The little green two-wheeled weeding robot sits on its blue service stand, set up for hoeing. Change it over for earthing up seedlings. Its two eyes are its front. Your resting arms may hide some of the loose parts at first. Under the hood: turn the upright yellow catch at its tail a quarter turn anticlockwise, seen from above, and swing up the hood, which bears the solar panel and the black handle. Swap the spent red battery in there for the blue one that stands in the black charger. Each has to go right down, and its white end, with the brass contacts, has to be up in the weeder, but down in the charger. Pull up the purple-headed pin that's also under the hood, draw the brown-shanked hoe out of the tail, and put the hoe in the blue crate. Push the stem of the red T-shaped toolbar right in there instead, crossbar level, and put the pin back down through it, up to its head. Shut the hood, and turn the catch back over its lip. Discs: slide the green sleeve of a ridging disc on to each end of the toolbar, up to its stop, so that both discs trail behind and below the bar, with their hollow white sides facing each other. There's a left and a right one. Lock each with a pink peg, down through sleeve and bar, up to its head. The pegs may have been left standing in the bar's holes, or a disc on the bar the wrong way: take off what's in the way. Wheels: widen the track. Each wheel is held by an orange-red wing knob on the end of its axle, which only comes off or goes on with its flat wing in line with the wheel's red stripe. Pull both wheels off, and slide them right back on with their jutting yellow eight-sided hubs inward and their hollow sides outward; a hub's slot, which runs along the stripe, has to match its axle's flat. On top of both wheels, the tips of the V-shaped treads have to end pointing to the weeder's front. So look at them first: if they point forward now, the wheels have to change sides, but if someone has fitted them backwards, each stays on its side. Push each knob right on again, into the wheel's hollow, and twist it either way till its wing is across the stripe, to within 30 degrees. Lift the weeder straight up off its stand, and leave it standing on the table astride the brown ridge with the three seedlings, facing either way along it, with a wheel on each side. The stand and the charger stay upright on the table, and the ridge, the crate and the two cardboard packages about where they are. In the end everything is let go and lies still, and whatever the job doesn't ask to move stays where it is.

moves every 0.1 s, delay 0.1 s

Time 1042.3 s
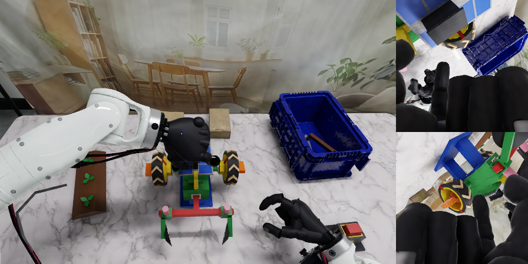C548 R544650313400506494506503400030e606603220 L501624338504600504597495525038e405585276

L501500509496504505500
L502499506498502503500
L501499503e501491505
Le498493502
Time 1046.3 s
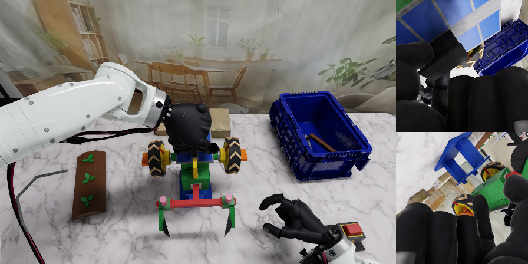C548 R544650313400505494506503400030e606603220 L500620342499600500598501522013e406569284

L501496501
L501497501
hold
hold
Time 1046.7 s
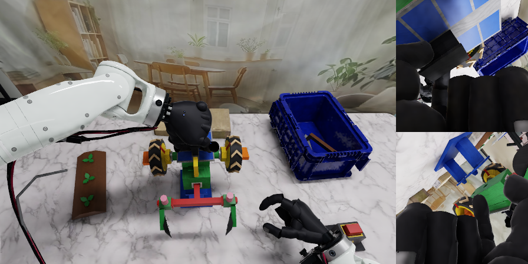C548 R544650313400505494506503400030e606603220 L500619342499600500598501522013e405569284

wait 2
L486495498500498500492
L472491496500496500492
L475493498500496500492
L476493497500497501492
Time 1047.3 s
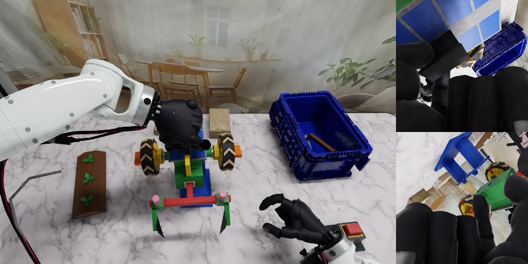C548 R544650313400505494506503400030e606603220 L492616342500600500597500526012e400567280

L472490494499496501492e479485485
L477492497500497501492e483484488
L474496499501497501492
L469497496499496500492
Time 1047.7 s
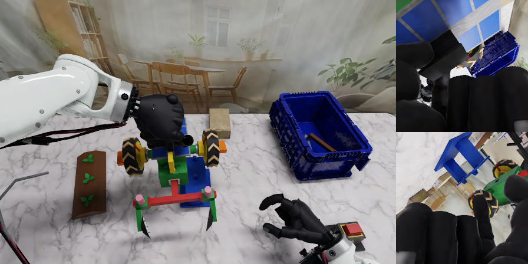C548 R544650313400505494506503400030e606603220 L484613340500600500595500530012e394563275

L476499498499497501492
L476500499500497501492
L471500498500497500492
L476501500
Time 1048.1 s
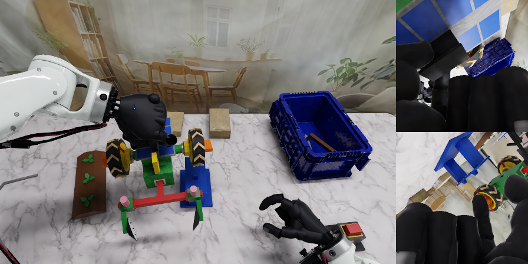C548 R544650313400505494506503400030e606603220 L472612340499600500594501535012e389561270

L476504501499498501492e492492491
L471505500499498500492e491491489
L474505503499497501492
L475507503499497501492
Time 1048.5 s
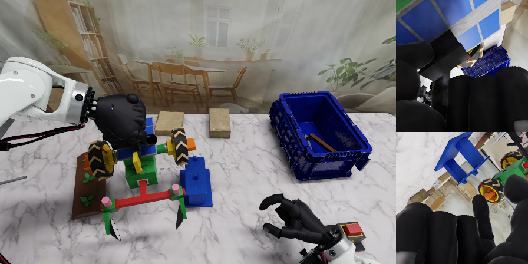C548 R544650313400505494506503400030e606603220 L462613341499600499592502538012e385559265

L471508502499498500492
L475509502
L475511502499497501492
L472511502
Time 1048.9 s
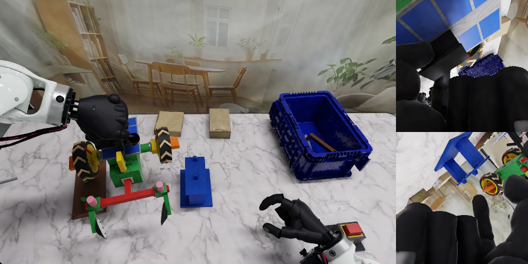C548 R544650313400505494506503400030e606603220 L454615342499600499592501540012e383559262

L474511502499498501492
L474512502498497501492e497495496
L471513502498498500492e498495497
L474510504
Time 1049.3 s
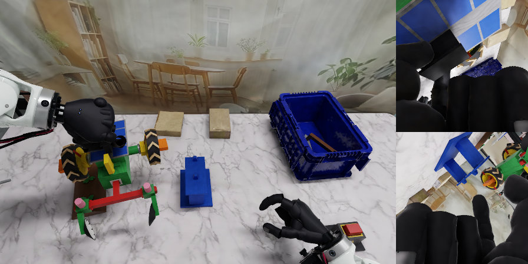C548 R544650313400505494506503400030e606603220 L443619343499600498591502542012e382559261

L474510504499497501492
L472511503
L476511503
L475513502
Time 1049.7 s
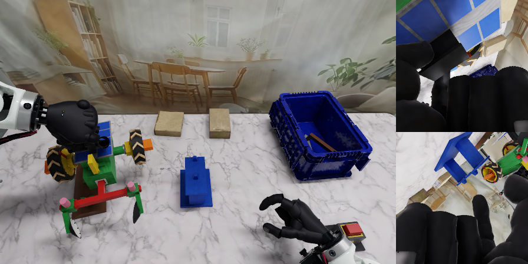C548 R544650313400505494506503400030e606603220 L433622345498600498590503544012e382558260

L472514502
L476513502499498501492
L477515502498499501492
L476517501e506499510
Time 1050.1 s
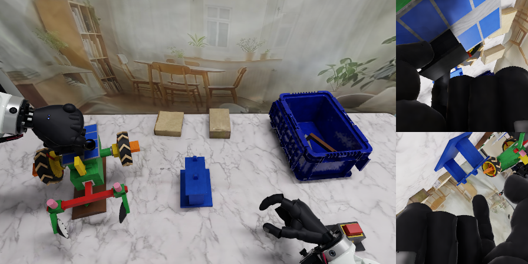C548 R544650313400505494506503400030e606603220 L424625346498600498590502543012e383559261

L477517501e505498509
L482515500499501502492
L487513501
L488514500
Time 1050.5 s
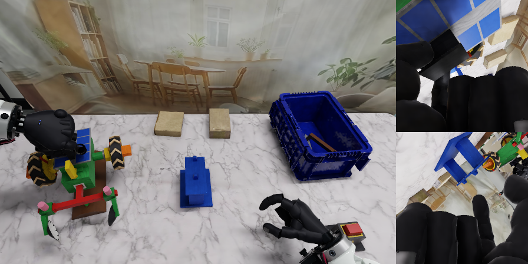C548 R544650313400505494506503400030e606603220 L417631347498600498590503542012e384559264

L490513499498501501492
L494512498
L498511499
L498512497
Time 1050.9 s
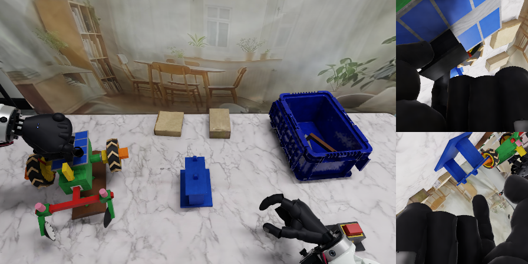C548 R544650313400505494506503400030e606603220 L414634347497600498591504542012e386561266

L499511497
L499511497
L499510498
L499507498
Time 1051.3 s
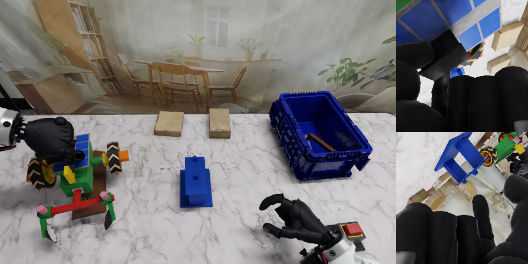C548 R544650313400505494506503400031e606603220 L414638347497600497591504542012e387562267

L499505498
L499503498
L500503497
L500503497
